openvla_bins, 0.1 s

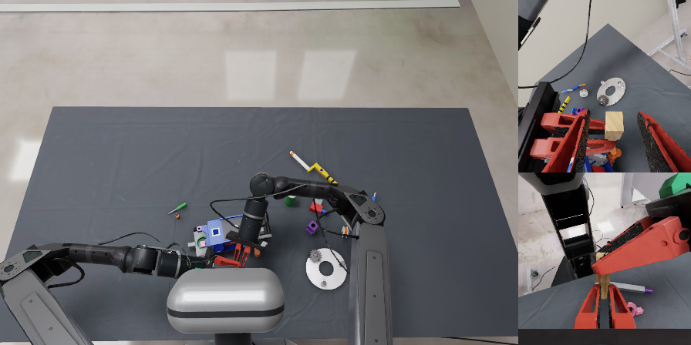R -56 253 953, -27 96 12, -95 -28 15, 10. L -67 262 923, 92 21 33, -27 95 13, 41. Camera 1208, 2 -45 -89

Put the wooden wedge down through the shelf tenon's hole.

128 128 128 128 128 128 0 129 128 128 128 128 128 106
